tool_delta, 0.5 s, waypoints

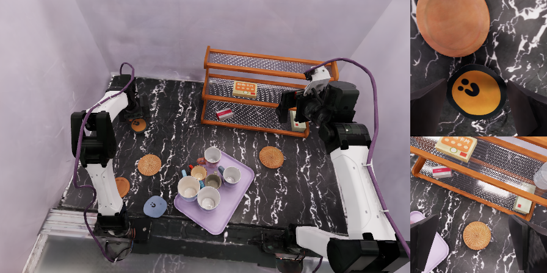R 290 570 449, -21 46 86, 97 0 24, 90. L -299 846 581, -10 92 38, 97 0 24, 79. Camera 893, 1 86 50, 100 -1 0

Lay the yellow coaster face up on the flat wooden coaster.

R500500500 L574479518495506512493
